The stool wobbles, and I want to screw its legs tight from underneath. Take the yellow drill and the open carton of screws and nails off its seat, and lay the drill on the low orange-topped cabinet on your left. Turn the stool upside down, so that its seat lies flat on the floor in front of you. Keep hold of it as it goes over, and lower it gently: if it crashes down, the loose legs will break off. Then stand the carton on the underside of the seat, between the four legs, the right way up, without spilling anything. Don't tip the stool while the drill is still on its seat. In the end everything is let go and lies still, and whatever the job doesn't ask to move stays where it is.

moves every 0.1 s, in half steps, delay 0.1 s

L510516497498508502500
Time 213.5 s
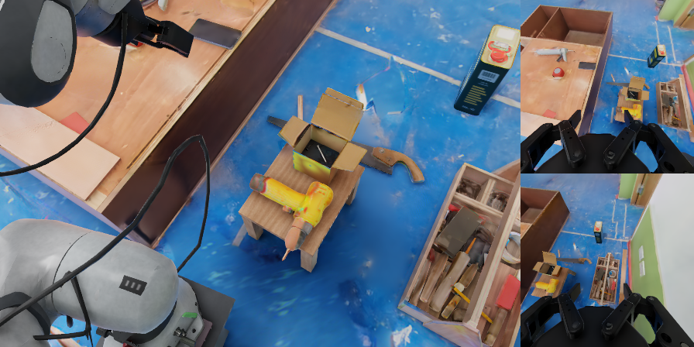C562 R623613301519586547593500462088e551573167 L456616369517587546593501464088e417571222

L518530494499518506500
L535560489497536510500
L551582485495548515500
L561596486494558517500
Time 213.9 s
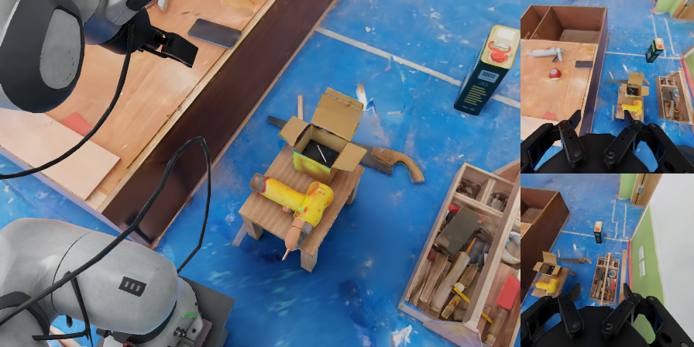C562 R623613301519586547593500462088e551573167 L458621367518589543590504456088e416571223

L563602488494562519500
L564604492494562519500
L562604494494562519500
L562604494494562521500
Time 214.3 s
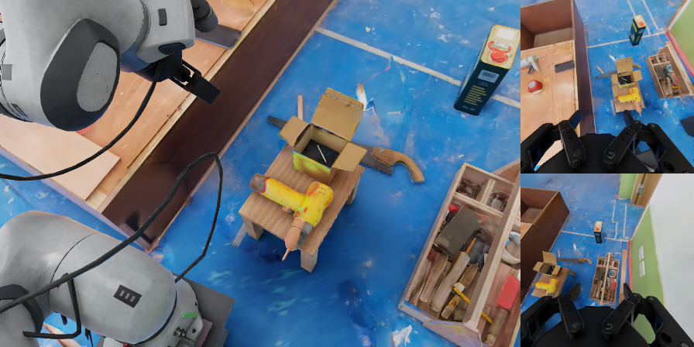C562 R623613301519586547593500462088e551573167 L467636363521592534572508431088e409568229

L560606494494564521500
L560606494494564521500
L560608494494564521500
L560608494494564521500
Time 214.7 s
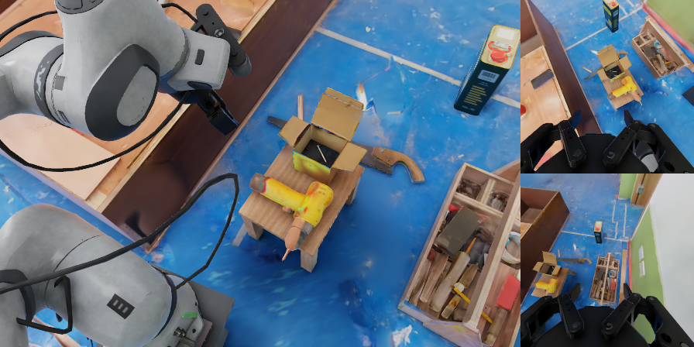C562 R623613301519586547593500462088e551573167 L475651360521595524547511412088e407560242

L560610494494564523500
L560610494494562523500
L560612494492562523500
L560612498492562523500
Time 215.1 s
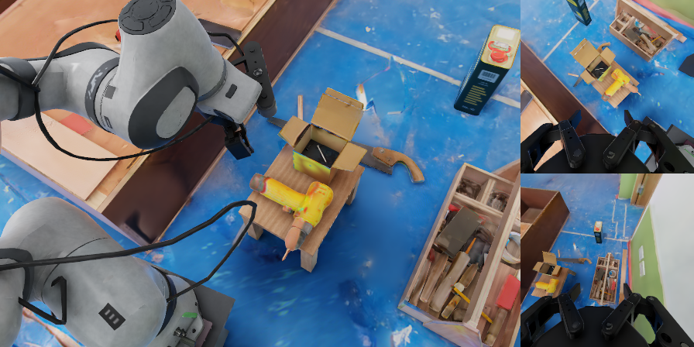C562 R623613301519586547593500462088e551573167 L484666356518597514517511402088e411551258

L560610502492564523500
L561610506494564523500
L561612506494564525500
L563620506494562525500
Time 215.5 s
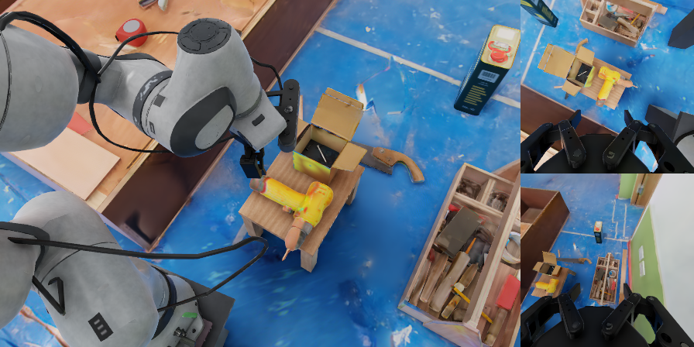C562 R623613301519586547593500462088e551573167 L492681353512599506484508402088e423545277

L565628504494562523500
L555652509494550519500
L543674512496540516500
L526666518499526512500
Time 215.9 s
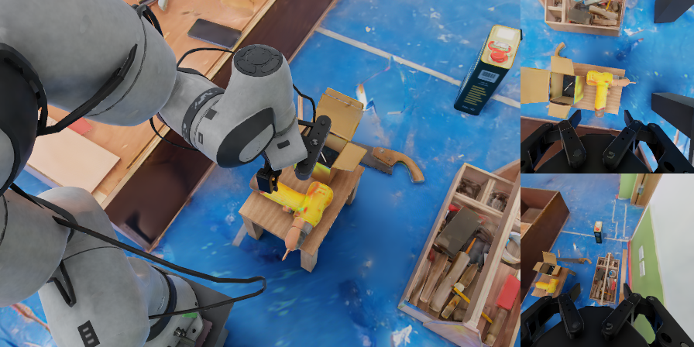C562 R623613301519586547593500462088e551573167 L500700350504600500455502411088e447546294

L516650517501516510500
L514602517501508506500
L512558517
L512526519
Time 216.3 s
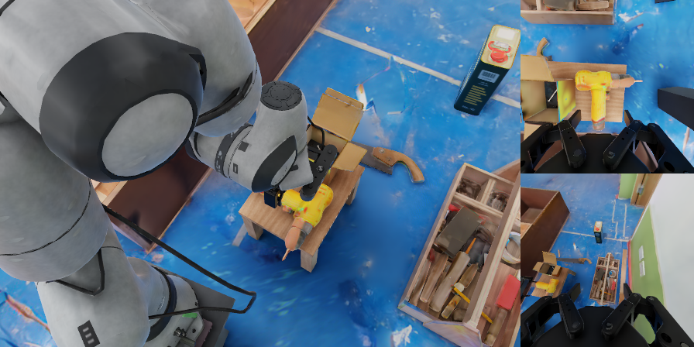C562 R623613301519586547593500462088e551573167 L501718350498600499450499413088e466553305

L512506517
L511500513
L511502507
L508502503
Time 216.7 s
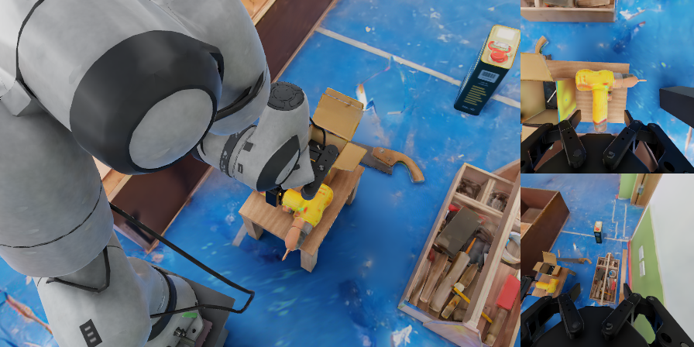C562 R623613301519586547593500462088e551573167 L501719352499600500450499414088e468555306

L504504502
L502504502
L500504502
hold
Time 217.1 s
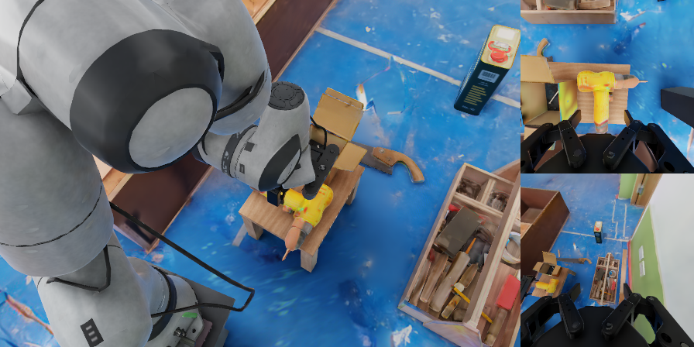C562 R623613301519586547593500462088e551573167 L502719352500600500449500414088e468555307

hold
hold
hold
hold
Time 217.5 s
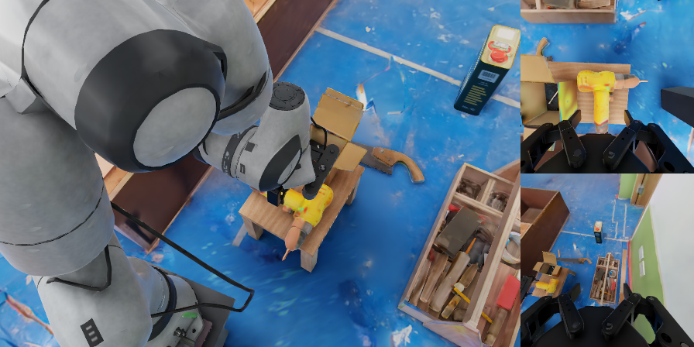C562 R623613301519586547593500462088e551573167 L502719352499600500449500414088e469555308

hold
L500534502500504500500
L501568506
L499610508500506500500
L497640510500506502500
L499638508
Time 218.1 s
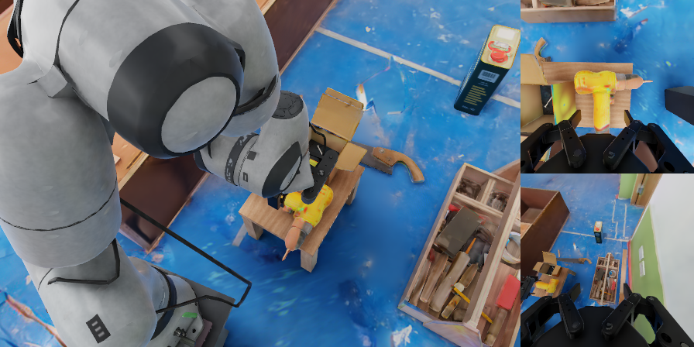C562 R623613301519586547593500462088e551573167 L502727353500600501447501415088e473560313

L503626506
L507590505
L509558507
L509530507
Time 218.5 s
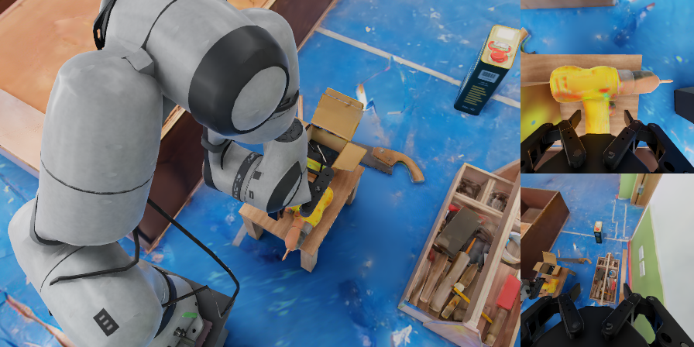C562 R623613301519586547593500462088e551573167 L501744352499600500447499415088e481574325

L507514507
L505504508
L503498506
L502498504500502498460
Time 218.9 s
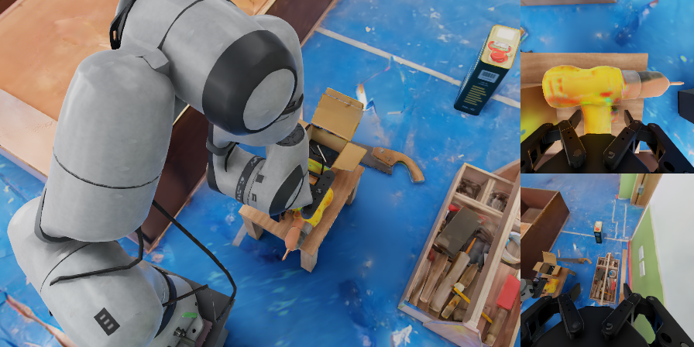C562 R623613301519586547593500462088e551573167 L502747353499600500447500415088e483577328

L502498502500502500460
L500498502500502500460
L500498502500502500460
L498498498498502500460
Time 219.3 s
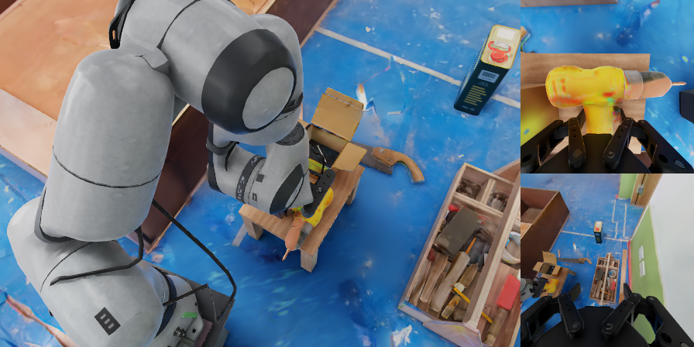C562 R623613301519586547593500462088e551573167 L502747354500600500447500415069e482577328

L498498498498502500460
L498498498498502500460
hold
hold
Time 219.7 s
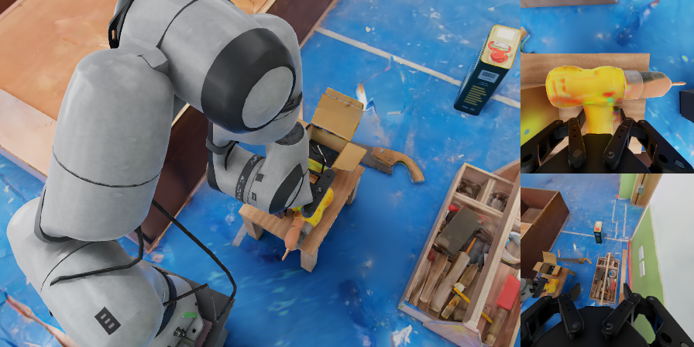C562 R623613301519586547593500462088e551573167 L502747354500600500446500416069e482578328

L498498496
L498498496
L495474492
L493452489
R479514514496492498500 L486402483
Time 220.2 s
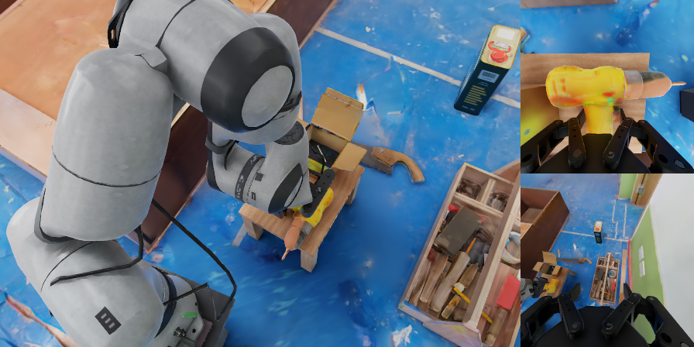C562 R623613301519586547593500462088e552572167 L502747353500600500446500416069e481575327

R460528528494484499500 L480356480
R423556554488470497494 L467312495
R393576576484458496494 L459284508506498497490
R374588592481450494491 L446274519506496495490
